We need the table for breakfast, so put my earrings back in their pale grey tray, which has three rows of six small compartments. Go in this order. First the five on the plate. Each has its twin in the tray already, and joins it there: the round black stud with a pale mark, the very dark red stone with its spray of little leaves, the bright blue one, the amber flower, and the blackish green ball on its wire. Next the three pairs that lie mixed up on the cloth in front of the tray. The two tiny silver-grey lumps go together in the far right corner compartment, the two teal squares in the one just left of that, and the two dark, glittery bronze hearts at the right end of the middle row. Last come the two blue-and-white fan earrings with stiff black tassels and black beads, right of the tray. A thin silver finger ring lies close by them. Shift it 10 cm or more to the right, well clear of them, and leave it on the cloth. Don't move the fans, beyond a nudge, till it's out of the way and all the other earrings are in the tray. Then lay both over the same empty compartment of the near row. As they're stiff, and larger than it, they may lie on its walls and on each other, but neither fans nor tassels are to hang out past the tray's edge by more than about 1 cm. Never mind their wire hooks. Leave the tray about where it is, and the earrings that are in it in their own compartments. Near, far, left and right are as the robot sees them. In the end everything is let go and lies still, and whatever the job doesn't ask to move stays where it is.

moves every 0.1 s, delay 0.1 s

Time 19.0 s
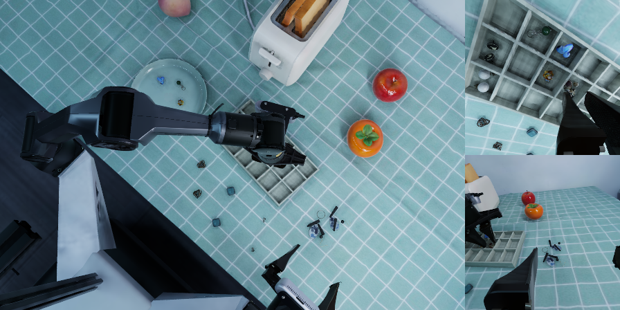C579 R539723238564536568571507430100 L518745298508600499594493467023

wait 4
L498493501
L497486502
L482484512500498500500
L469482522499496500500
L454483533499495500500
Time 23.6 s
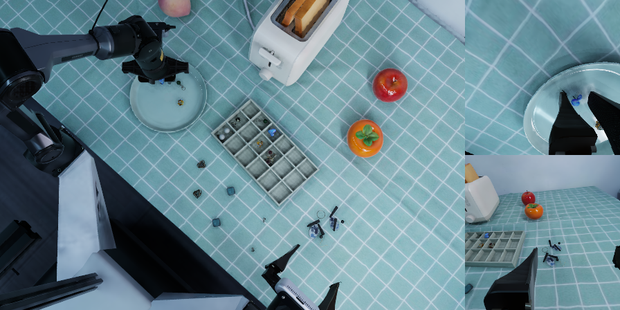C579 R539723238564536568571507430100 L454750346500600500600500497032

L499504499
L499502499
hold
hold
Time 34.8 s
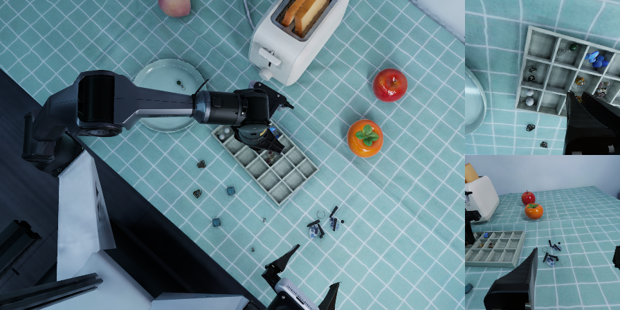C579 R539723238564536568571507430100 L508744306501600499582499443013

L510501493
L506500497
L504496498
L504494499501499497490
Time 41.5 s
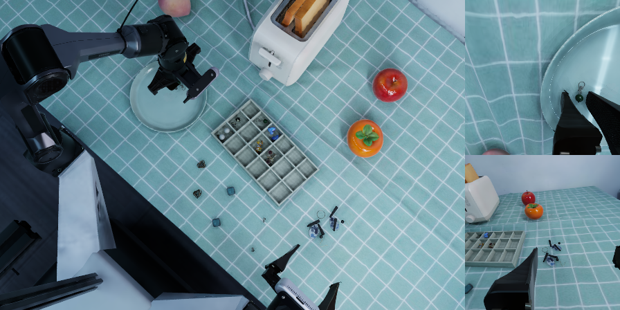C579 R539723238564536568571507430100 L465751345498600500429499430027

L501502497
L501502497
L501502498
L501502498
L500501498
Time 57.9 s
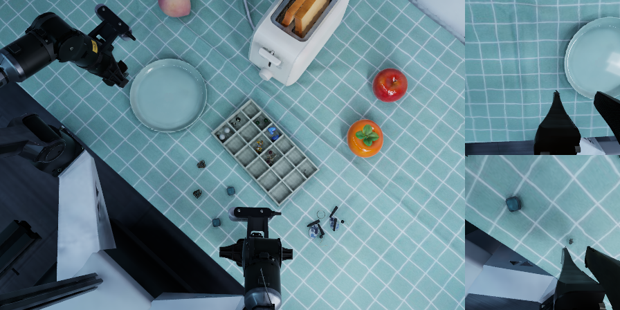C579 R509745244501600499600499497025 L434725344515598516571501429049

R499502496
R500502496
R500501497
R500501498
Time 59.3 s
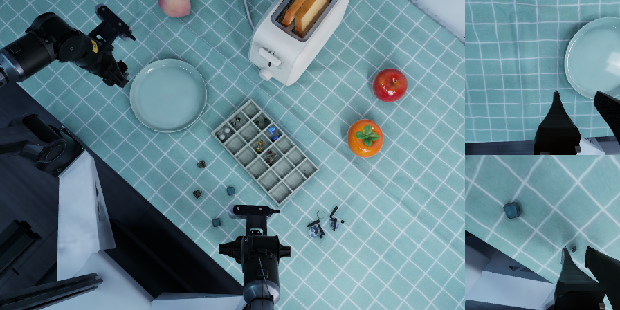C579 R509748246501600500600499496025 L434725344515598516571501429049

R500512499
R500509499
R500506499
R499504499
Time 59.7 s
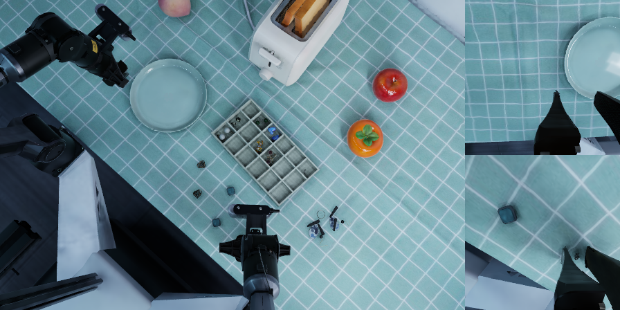C579 R509751246501600501600499496025 L434725344515598516571501429049

R499503498
R499502498
R500502498
R500502498
R500502499
R500502499
R500501499499499500475
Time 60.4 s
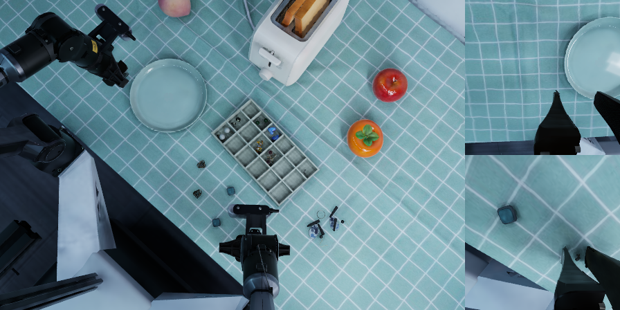C579 R509752246501600500600499496025 L434725344515598516571501429049

R500502499499499500475
R500502499499499500488
R500499499
R500499498
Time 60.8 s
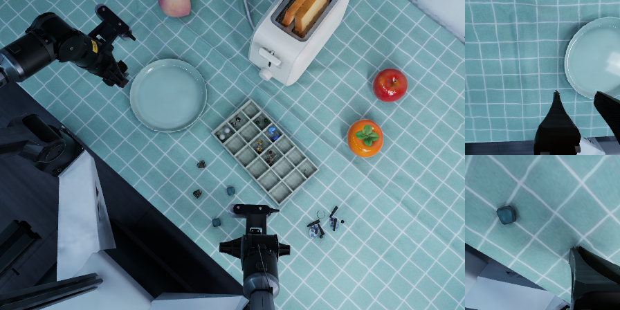C579 R509752246501600500600499496005 L434725344515598516571501429049

R500499498
R500489499
R500480499
R508466510
R516456522
R530460541500500500496
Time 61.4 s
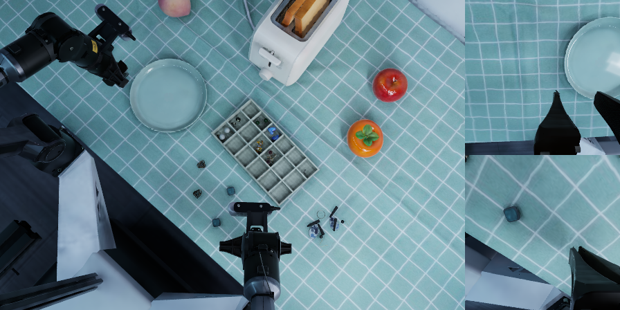C579 R510746248501600500600499497005 L434725344515598516571501429049

R539467554
R546480562499500500496
R548489564
R545496560498501500496
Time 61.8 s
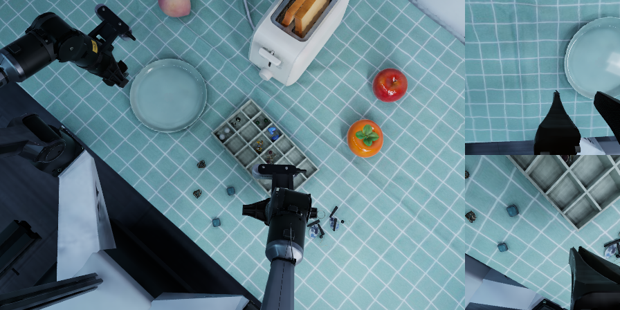C579 R523737267501600501600499496005 L434725344515598516571501429049

R542500556
R535504545
R531507537
R522508524
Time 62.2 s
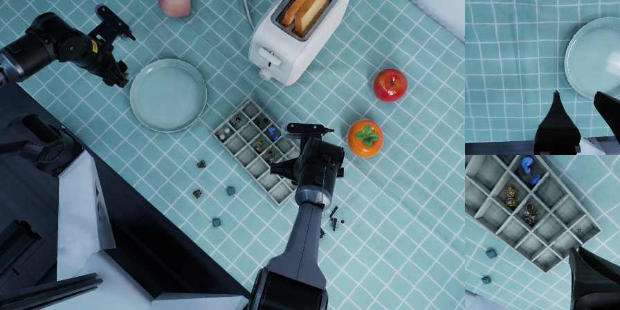C579 R536739286501600500600499494005 L434725344515598516571501429049

R516508516
R509506507
R505505503
R504501502
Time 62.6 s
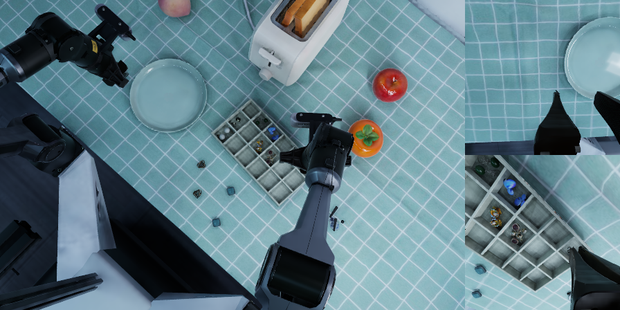C579 R540743291500600498600500494005 L434725344515598516571501429049

R504499501
R504497501
R504497501
R504497501
R504497501
R503497501
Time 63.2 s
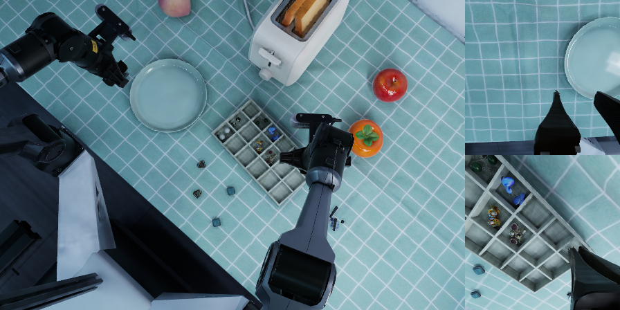C579 R541744290500600497600500495005 L434725344515598516571501429049

R502497501
R501497502
R501498502
R501498501
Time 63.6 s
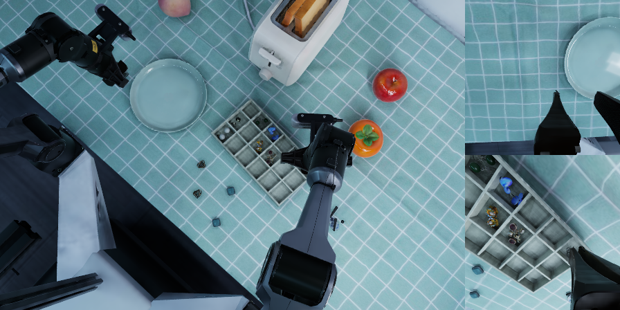C579 R541743291500600498600500495005 L434725344515598516571501429049

hold
hold
R500499500501500500514
R500499500500500500508
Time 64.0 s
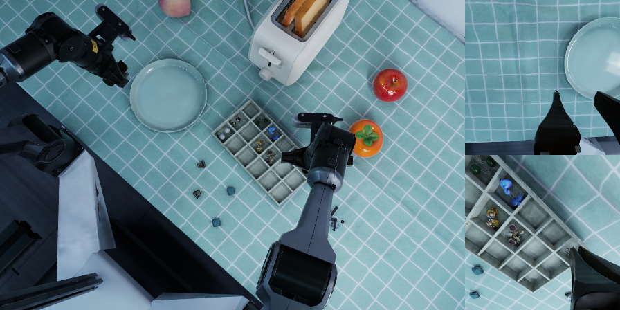C579 R541743291500600498600500495006 L434725344515598516571501429049

hold
hold
hold
hold
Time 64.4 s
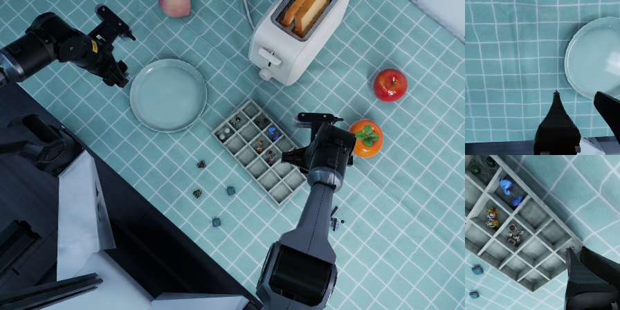C579 R541743291500600498600500495013 L434725344515598516571501429049

R499493499
R498486499
R483482495501497500500
R468483488500494501500
R449489480499490501515
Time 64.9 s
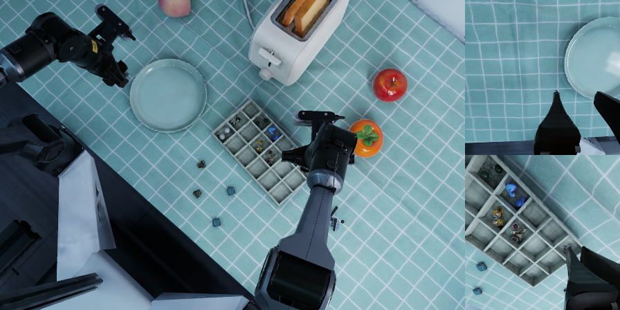C579 R540738291501600501600499496013 L434725344515598516571501429049

R436497474497486501515
R432504473497485501516
R433507474498486501509
R440511478500488500505
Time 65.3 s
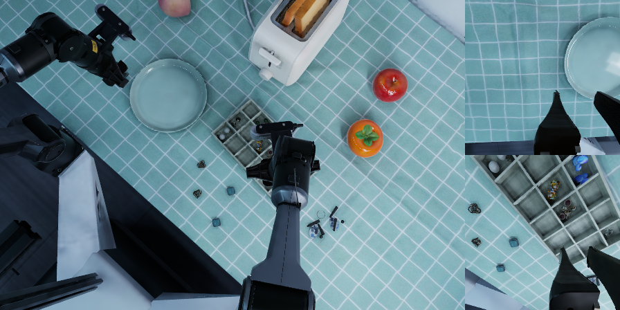C579 R520736284501600499599500513032 L434725344515598516571501429049

R446514481500490500500
R458517485500492500500
R466519487500494500500
R478519491500497500500
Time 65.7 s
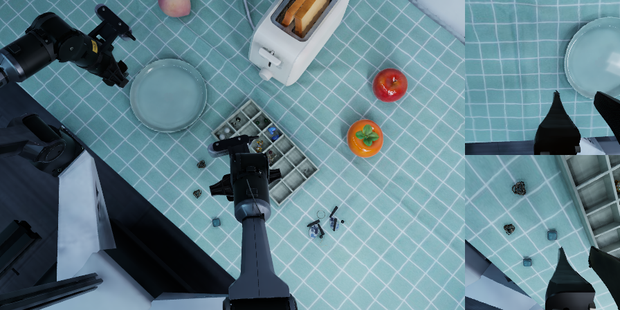C579 R504740279501600499597499526035 L434725344515598516571501429049

R485518494
R492513496
R495510496
R497507496
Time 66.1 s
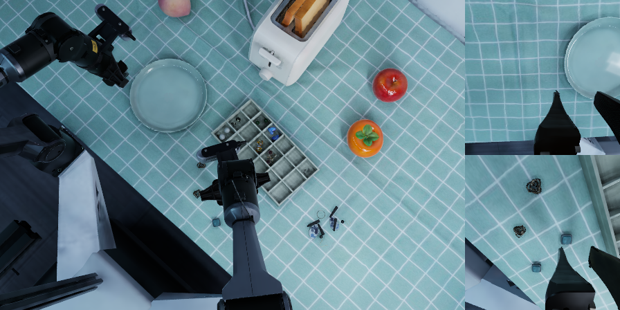C579 R500743278501600500596499527035 L434725344515598516571501429049

R498507496
R498507496
R498507496
R498505496
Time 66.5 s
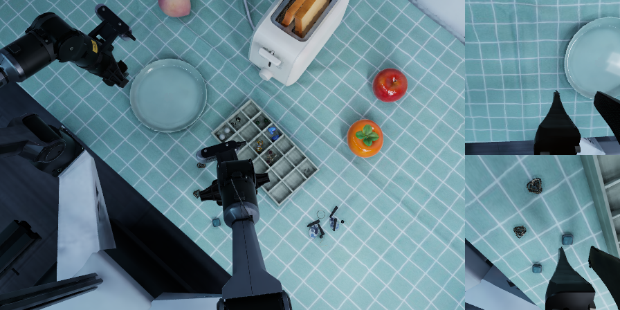C579 R499744277501600500596499527035 L434725344515598516571501429049

R499503498
hold
hold
hold
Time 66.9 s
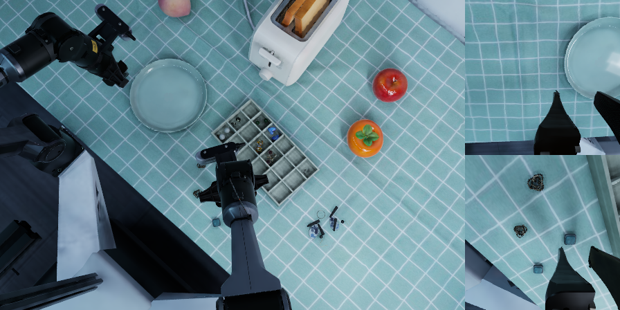C579 R499745277501600499596499527035 L434725344515598516571501429049

hold
R497503505
R493506510500499500500
R493510511
R495511511
R497511508
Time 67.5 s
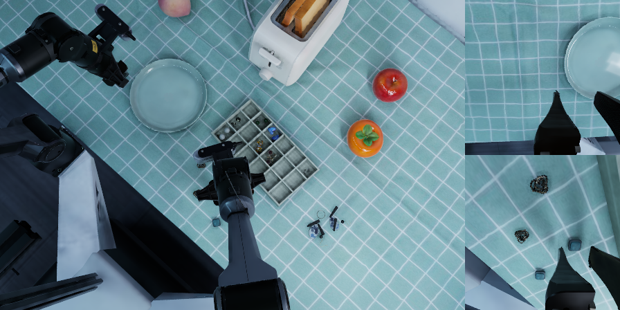C579 R498748278502600497596499528035 L434725344515598516571501429049

R498511506
R499508504
R500506501
R500503501
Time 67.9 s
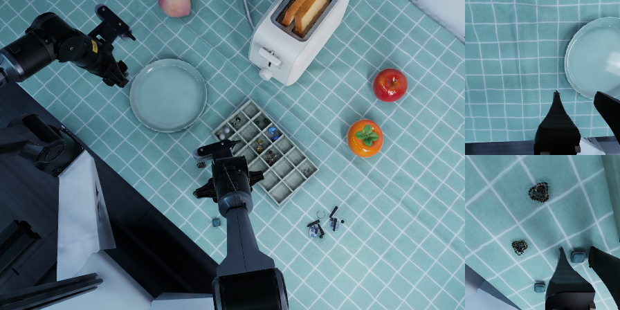C579 R497751279501600499596499528035 L434725344515598516571501429049

hold
hold
hold
R500501500501500501465
R500501500501500501465
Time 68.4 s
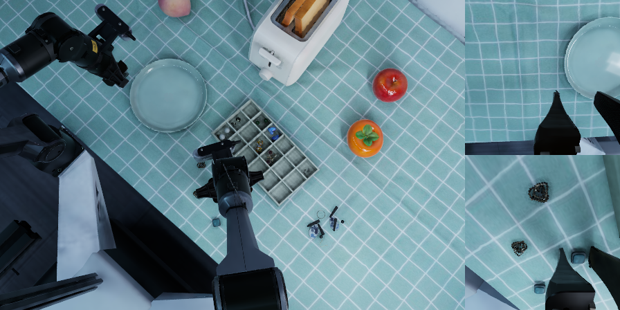C579 R497752280501600499596499528028 L434725344515598516571501429049

R500501500500500500480
R500501499499500500484
R500501499500500500484
R500501499500500500484
R500493499
R500485499
R506472501
R512459505500499500490
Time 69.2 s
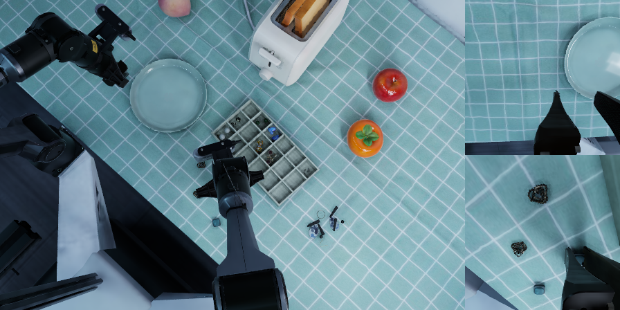C579 R497751280501600500596499528017 L434725344515598516571501429049

R530457514500495500490
R548462521500493500490
R560474525500491500490
R563483526500490500490
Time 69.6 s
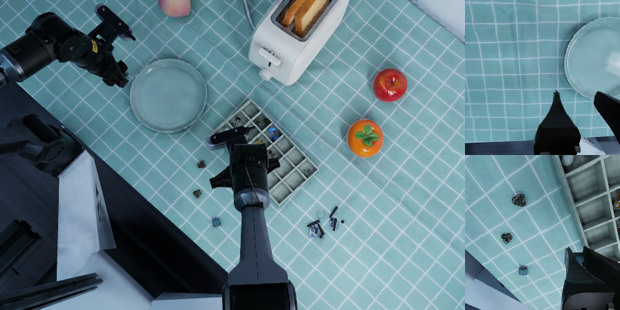C579 R507739286501600501595499532017 L434725344515598516571501429049

R558493523499490500490
R552498520499490501490
R542503516499492501490
R534505513499494501490
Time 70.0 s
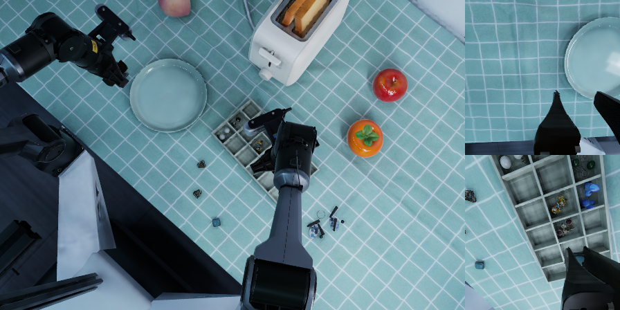C579 R527739294501600501591499541017 L434725344515598516571501429049

R522506508499496501490
R514506505
R507504503
R504503502
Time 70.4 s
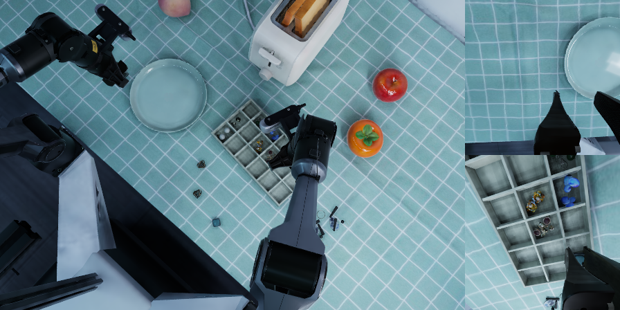C579 R534743296500600499589501545017 L434725344515598516571501429049

R503499503
R502497502
R502496502
R502496502
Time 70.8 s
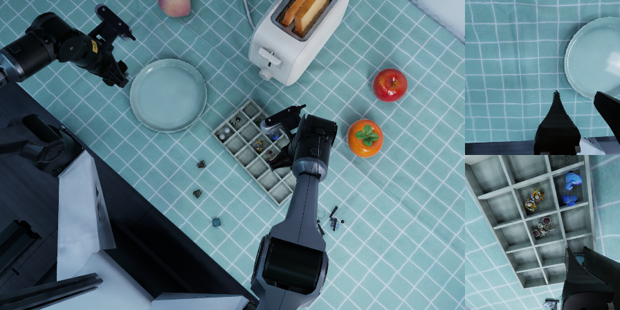C579 R534744296499600498589501545017 L434725344515598516571501429049

R502496502
R502496502
R502496502
R501496502
R501497502
R500497501
